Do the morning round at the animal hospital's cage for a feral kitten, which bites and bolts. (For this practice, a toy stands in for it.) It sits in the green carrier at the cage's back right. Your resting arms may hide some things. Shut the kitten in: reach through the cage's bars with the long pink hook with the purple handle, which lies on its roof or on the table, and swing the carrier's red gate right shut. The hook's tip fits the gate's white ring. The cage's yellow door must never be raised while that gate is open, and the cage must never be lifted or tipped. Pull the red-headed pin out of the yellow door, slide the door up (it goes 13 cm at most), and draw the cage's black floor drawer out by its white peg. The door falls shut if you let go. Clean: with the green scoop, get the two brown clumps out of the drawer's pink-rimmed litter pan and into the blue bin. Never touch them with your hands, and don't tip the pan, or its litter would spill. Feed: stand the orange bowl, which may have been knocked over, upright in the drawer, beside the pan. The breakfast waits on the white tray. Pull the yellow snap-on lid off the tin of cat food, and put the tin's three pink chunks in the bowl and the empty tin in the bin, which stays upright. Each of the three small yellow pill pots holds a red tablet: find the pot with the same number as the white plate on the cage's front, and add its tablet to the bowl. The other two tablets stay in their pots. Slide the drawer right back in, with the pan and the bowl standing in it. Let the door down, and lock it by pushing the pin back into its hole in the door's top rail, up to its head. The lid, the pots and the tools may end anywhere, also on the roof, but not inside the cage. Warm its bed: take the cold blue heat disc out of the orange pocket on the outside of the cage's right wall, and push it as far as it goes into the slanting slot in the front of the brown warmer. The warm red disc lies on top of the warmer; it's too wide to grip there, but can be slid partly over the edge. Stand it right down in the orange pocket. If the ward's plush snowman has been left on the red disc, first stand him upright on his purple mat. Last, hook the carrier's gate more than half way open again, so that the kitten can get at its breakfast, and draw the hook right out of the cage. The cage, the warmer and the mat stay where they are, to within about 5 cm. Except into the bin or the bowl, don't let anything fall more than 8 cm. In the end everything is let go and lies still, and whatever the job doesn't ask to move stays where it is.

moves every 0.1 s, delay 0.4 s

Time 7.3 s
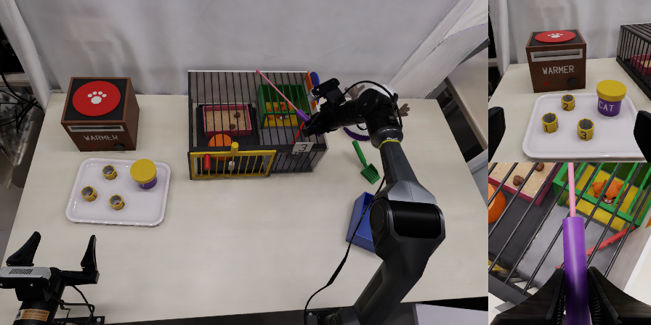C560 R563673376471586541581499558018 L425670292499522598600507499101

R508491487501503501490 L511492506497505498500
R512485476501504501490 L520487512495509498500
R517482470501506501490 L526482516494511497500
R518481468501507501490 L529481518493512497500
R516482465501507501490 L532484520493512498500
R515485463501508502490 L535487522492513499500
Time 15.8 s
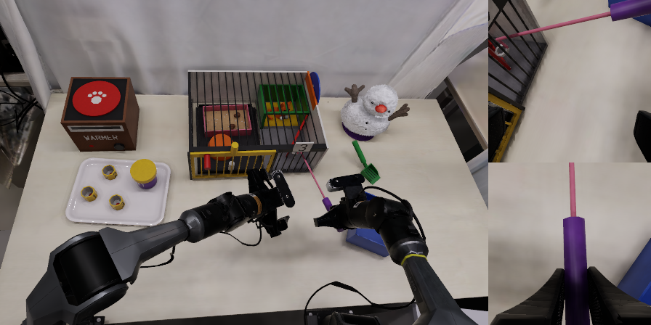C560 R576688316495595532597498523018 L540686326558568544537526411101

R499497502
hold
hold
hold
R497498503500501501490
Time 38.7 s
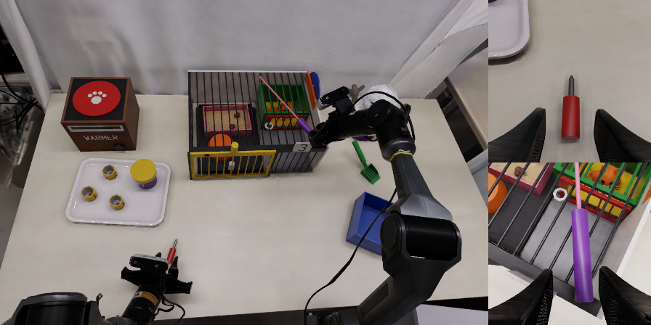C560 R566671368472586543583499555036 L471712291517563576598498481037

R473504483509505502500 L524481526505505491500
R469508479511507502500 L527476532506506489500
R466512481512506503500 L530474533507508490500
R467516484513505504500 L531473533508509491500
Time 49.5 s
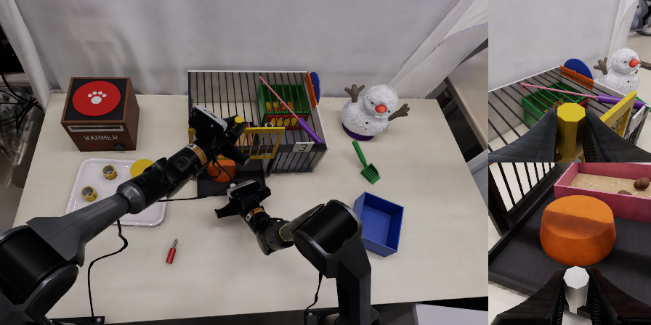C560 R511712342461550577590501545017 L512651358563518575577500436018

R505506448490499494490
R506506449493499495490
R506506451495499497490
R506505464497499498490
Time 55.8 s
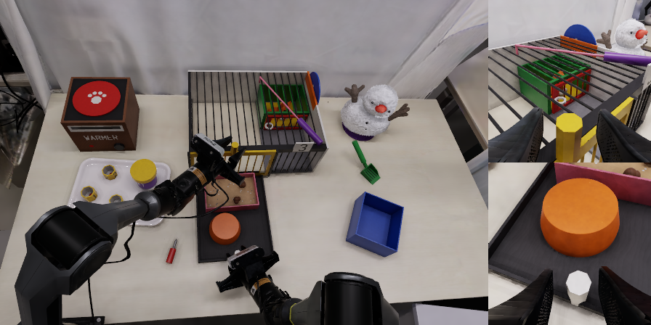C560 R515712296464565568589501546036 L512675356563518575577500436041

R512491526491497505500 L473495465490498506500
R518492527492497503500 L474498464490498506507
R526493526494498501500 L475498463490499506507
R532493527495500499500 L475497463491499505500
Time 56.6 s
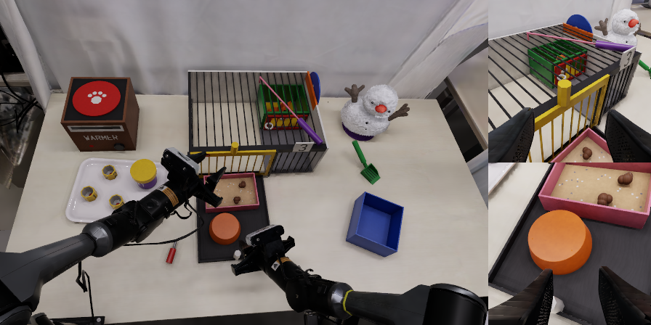C560 R523700303461570560589512544036 L497665336560531574578498438055

R524492517500501495500 L483498474496500503500
R526493516500501494500 L483499474497501503507
R530492518499502493500 L481499470497501503507
R538491522499503492500 L478498464496502503500
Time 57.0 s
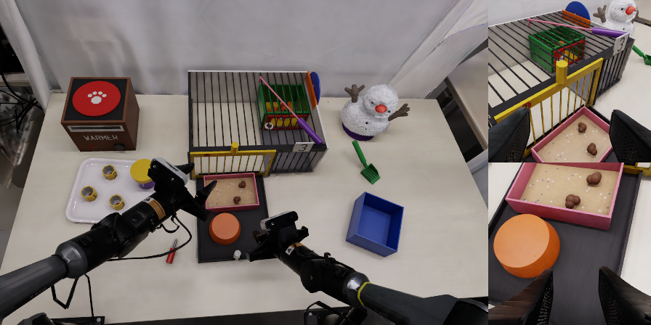C560 R533699309465575557591512540036 L492664327558537572578498438061

R526492515500501494500 L484499474497502502500
R527493515499501492500 L483500474497502502507
R532493517499502491500 L481501470498502502507
R540492521498504490500 L477501463498503503500
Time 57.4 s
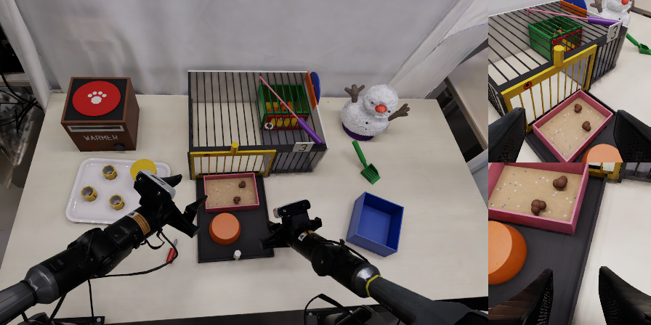C560 R542698315472578556593507536036 L486662317558542570578498437068

R529496514498503492500 L483502474498502502500
R530497514497503492500 L483503474498502502508
R534497516497504491500 L481504471498503502508
R541496521496505490500 L478505464498504502500
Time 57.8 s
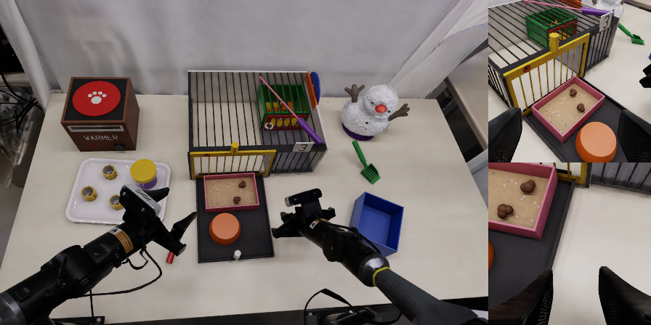C560 R551696320479581555594500534036 L481661308559544568576498435074

R529497515497504492500 L484505475498503502500
R530498515497504492500 L483506474499504501508
R534498517497504491500 L481505471500504500508
R541497521497505490500 L477507464500505501505
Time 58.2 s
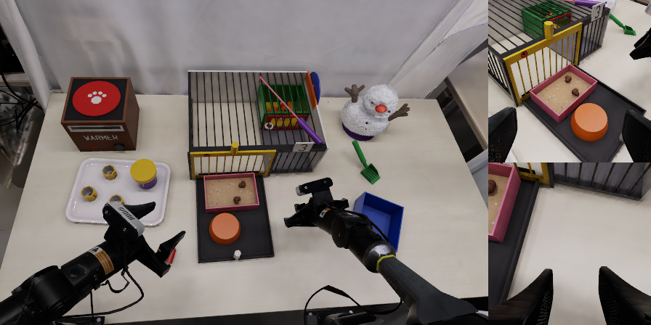C560 R561695326489584553595493531036 L475661298560546565574498433082

R543497523497505489500 L475509463500506501511
R543498524497505488500 L474510463501506500510
R543498525496505488500 L474512464502506500505
R542499526497505488500 L483511477501504500500
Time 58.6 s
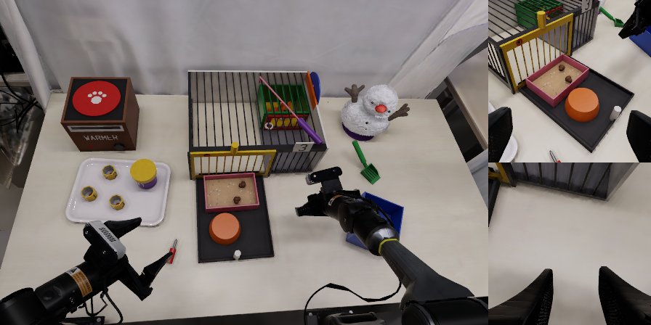C560 R570694332499586551595485527036 L470661289563546563571498430089

R541499527497504488500 L491508488
R541500527498504488500 L497505496
R540501529499504488500 L499503499
R539502530499504488500 L499503500
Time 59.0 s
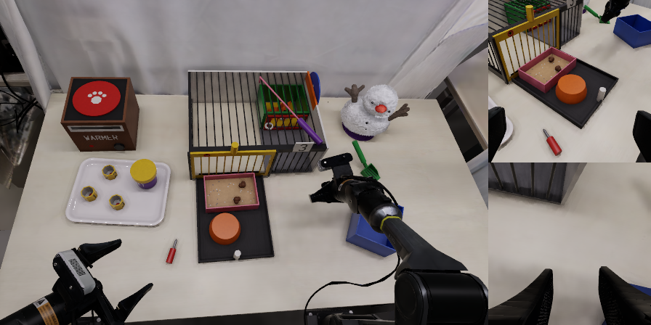C560 R581694339510587548594476523036 L463662278567544560567498426099

R538502530500504488500 L499503501
R536503532500503488500 L499502501
R534504533501503488500 L499502501
R531504532501502488500
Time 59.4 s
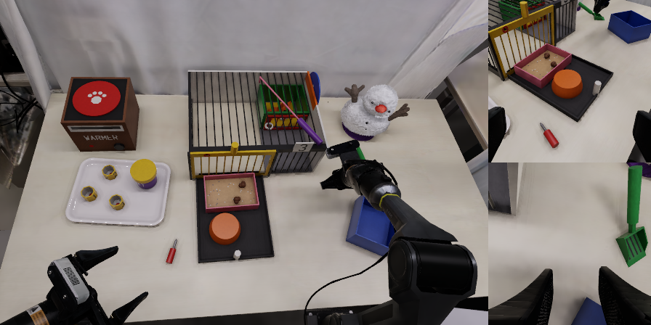C560 R594695350525586545591464520036 L461663275569544558565499424099

R524502522501502491500
R520502519502501493500
R517501517502501494500
R515501517502501494500
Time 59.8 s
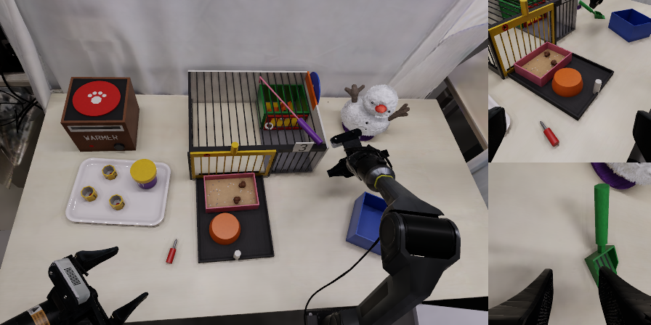C560 R603698362536582544586453518036 L461664275569544558565499424099

R513501515502501494500
R512500513502501495500
R510499511501501496500
R509498510501500496500
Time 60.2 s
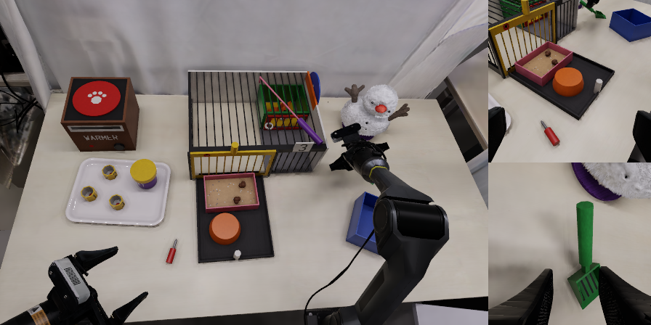C560 R607700368542579545583447517036 L461664275568544558565499424099

R508498508501500496500
R508498508501500496500
R508498508501501497500
R506496506
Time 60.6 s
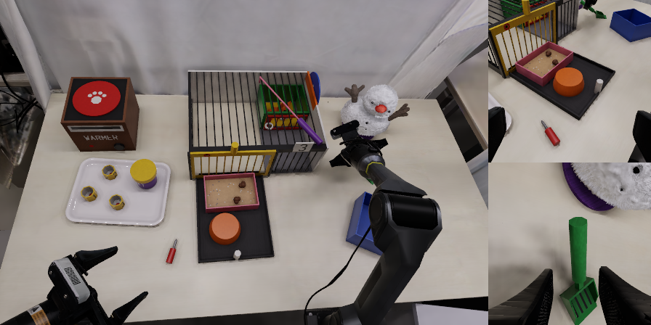C560 R609702373544577547581443516036 L461664275568544558565499424099

R505496503
R505495501
R504495500
R504495500
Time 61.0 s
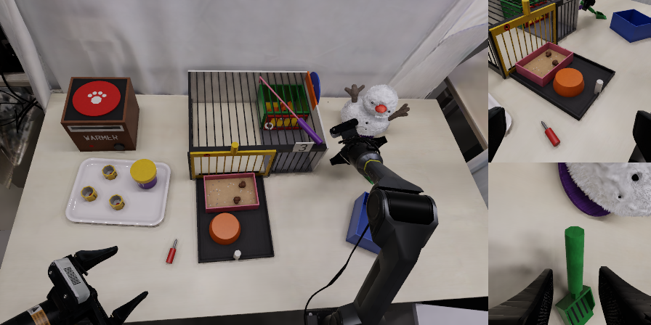C560 R610703375546575547579442516036 L461664275568544558565499424099

R504496500
R504496500
R503496501
R502497500
R502497500
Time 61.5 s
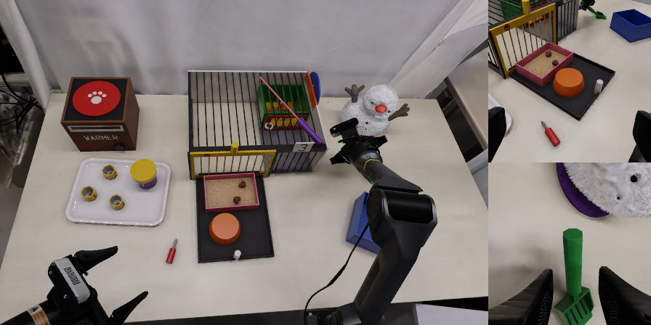C560 R611703376546575547579441516036 L461664275568544558565499424099

R502498500
hold
hold
hold
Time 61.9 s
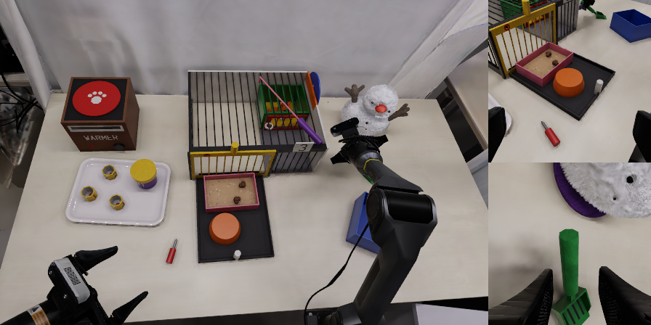C560 R611702376547575547579440516036 L461664275568544558565499424099

hold
hold
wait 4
R501509505
R503518510500501499500
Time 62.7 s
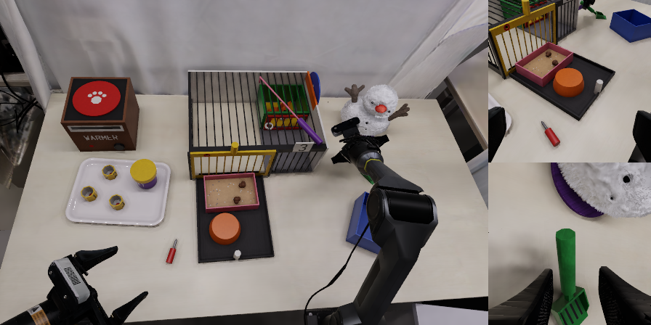C560 R612702376547575547579440516036 L461664275568544558565499424099

R506522510
R509523508
R507518505
R505513504
R502509503
R500508503
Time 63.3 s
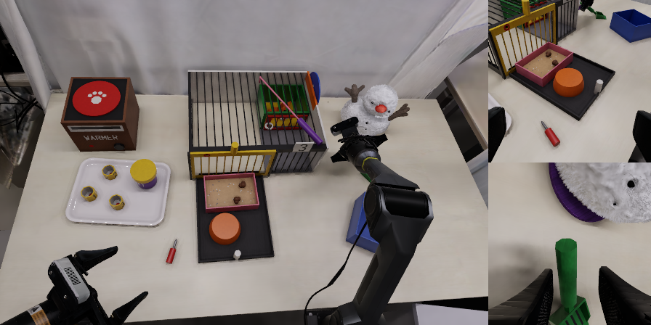C560 R613705379549574547578439515036 L461664275568544558565499424099

R499507503
R498507502
R498507501500500501464
R497507501500500501464
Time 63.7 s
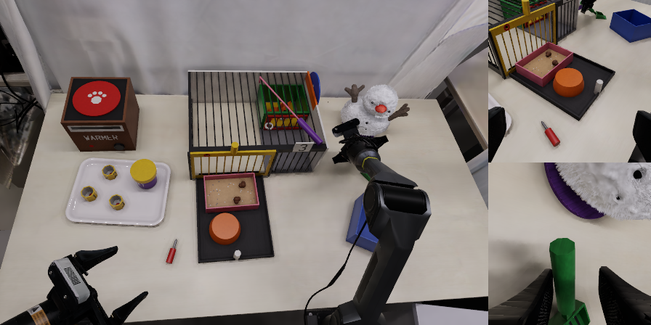C560 R616707379550574546578439514036 L461664275568544558565499424099

R497507501500500501479
R497506501500499501485
R497505501500499501486
R498504500500500501486
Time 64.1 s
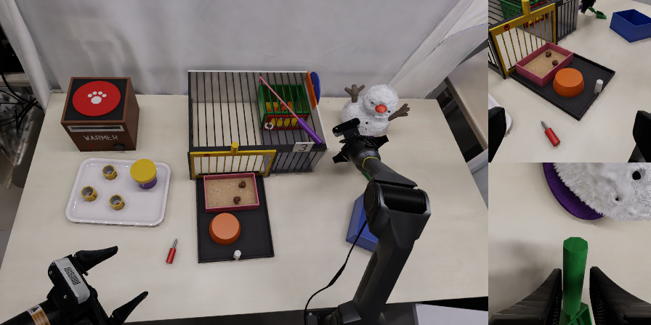C560 R616707380550573546578439514021 L461664275568544558565499424099

R500495500
R502486500
R505478499
R508470499
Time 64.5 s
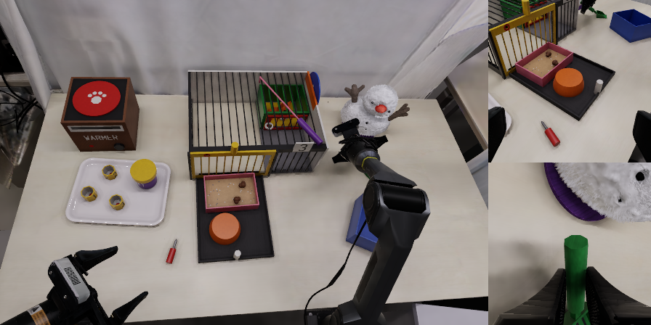C560 R616708380550573546578439514015 L461664275568544558565499424099

R507472500
R506479499
R504487498
R504491497
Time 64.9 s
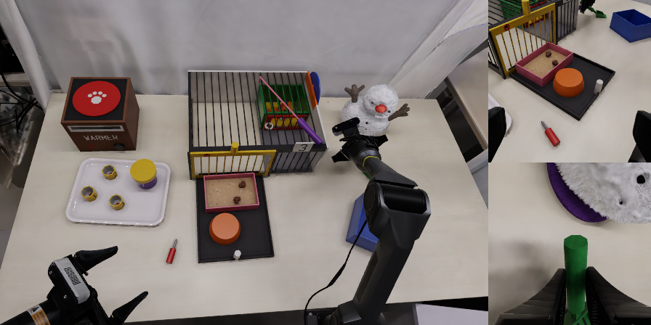C560 R615708380548575546579440514015 L461664275568544558565499424099

R504490498
R504490498
R504492498
R503494499
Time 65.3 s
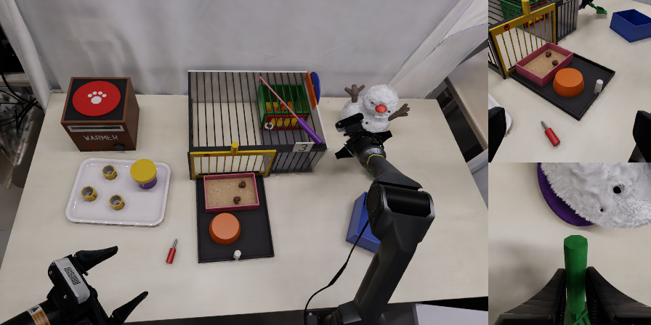C560 R616703381547575547579440515015 L461664275568544558565499424099

R502497500
hold
hold
hold
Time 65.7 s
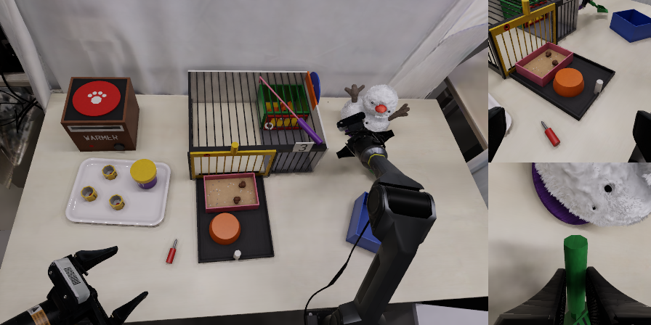C560 R617701380548574546579440514015 L461664275568544558565499424099

hold
R495493494500498499490
R489487489500497498490
R476476477498494495490
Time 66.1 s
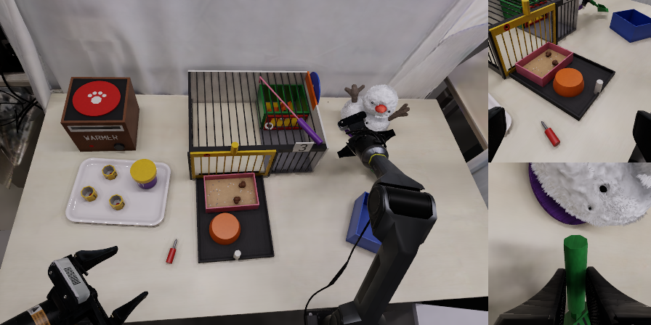C560 R617701380549574546579440514015 L461664275568544558565499424099

R466469468496491492490
R460470469497489492490
R461475472498489493490
R464480475498490494490
R474489481498493496490
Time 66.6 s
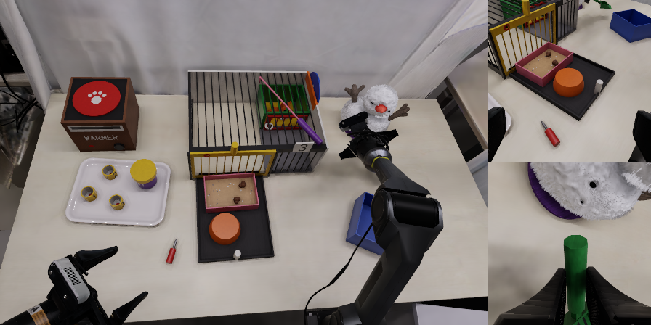C560 R614694376550573548576437516015 L461664275568544558565499424099

R473491483499492496490
R469491482499491496490
R464489479499489496490
R471492484499492497490
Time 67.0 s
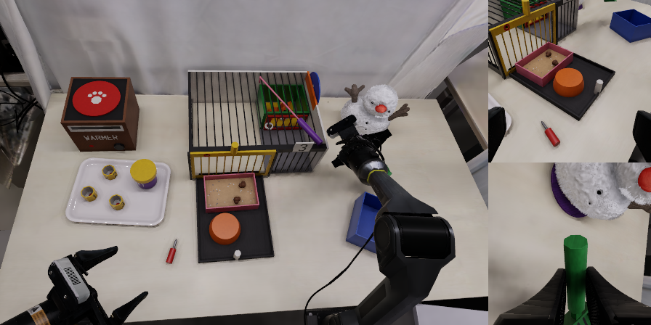C560 R603684367549569553570432524015 L461664275568544558565499424099

R470493485500491497490
R466494484500490497490
R460494481500488497490
R469496486500490498490
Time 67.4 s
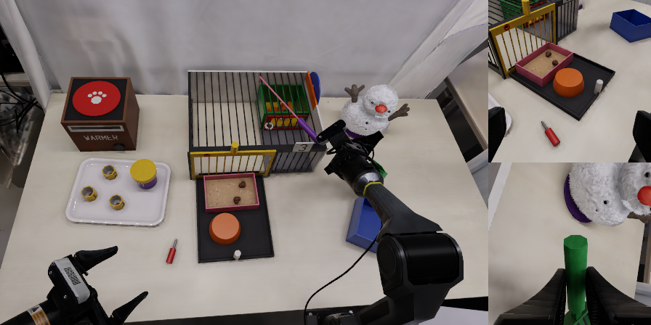C560 R594679361546568557565430530015 L461664275568544558565499424099

R468498487501490499490
R464498487501489499490
R458498486501488500490
R466499489501490500490
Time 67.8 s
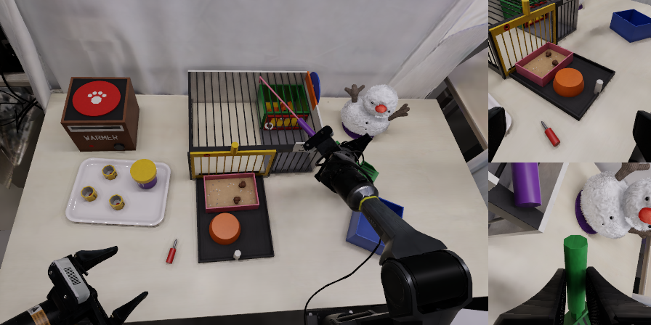C560 R583675356541566563560428536015 L461664275568544558565499424099

R467501490500491500490
R463502490500490501490
R457502489501488501490
R466503490500491501490
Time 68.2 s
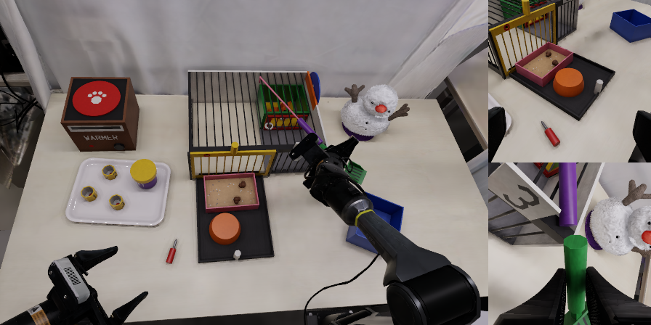C560 R572673352533564569556428541015 L461664275568544558565499424099

R465504491500491502490
R461504492500490502490
R456505492500489503490
R464505493500491503490
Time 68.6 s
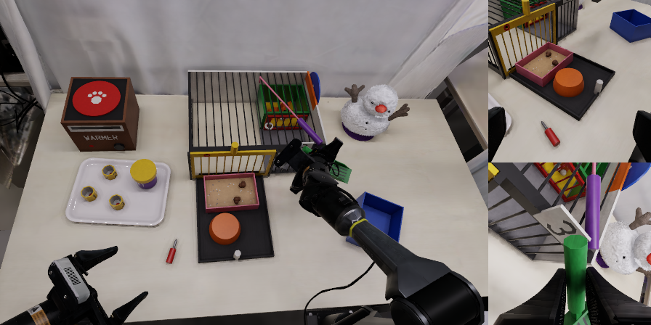C560 R561672349525564573552428545015 L461664275568544558565499424099

R463506495499492503490
R459507495499492504490
R452508496499490505490
R461508497498492504490
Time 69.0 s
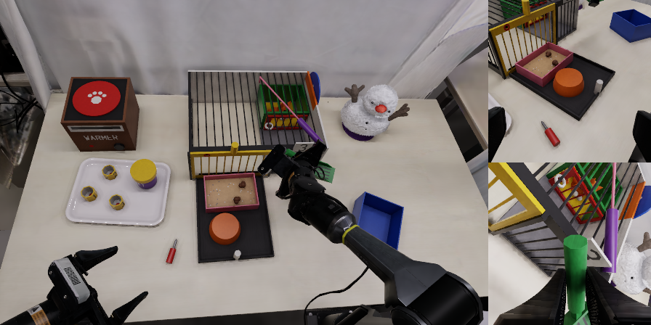C560 R550671347516563576549428549015 L461664275568544558565499424099

R461510497498493504490
R457512497497493504490
R451514497497492505490
R461512498497494504490
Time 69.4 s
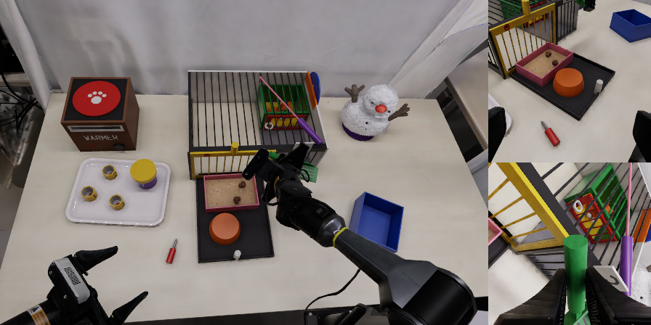C560 R538672345508564577548430553015 L461664275568544558565499424099

R461514498497494504490
R458517499497495504490
R452519498497494505490
R462516498497495504490
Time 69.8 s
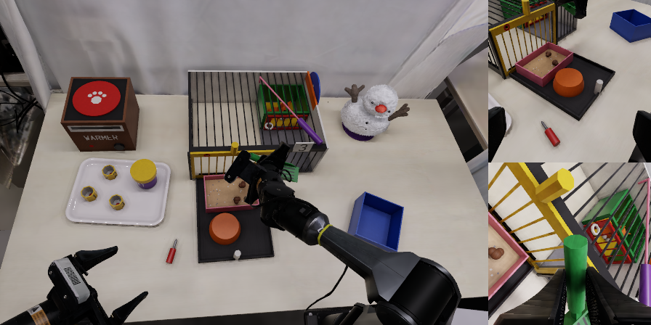C560 R527674345500565576547433558015 L461664275568544558565499424099

R463518498497496504490
R461521500496496504490
R457525500495496504490
R464522498496496503490
